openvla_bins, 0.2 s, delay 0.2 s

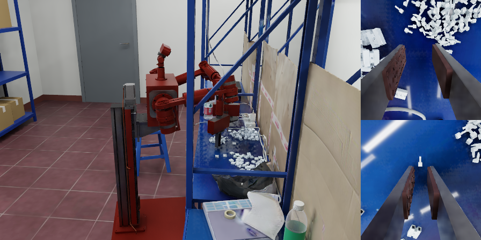R 218 144 1883, -1 94 35, 64 -26 72, 14. L 281 58 2036, 0 94 34, -100 -3 8, 28. Base. Camera 804, 0 -94 -34

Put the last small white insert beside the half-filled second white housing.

128 130 129 128 128 128 38 128 128 128 128 128 128 74 128 128 128
